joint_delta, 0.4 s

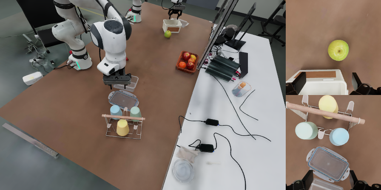R joints -14 12 -12 -102 1 113 31, 554 -803 278, -3 -1 -100, -84 -55 3, 73. L joints -3 2 -12 -125 -1 128 46, 529 412 205, -1 -2 -100, -85 -52 2, 88. Camera 844 -1189 863, -20 56 -81, 90 43 8

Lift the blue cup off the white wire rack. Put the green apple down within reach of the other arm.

R470562483538535532530501 L485549486463535587569500
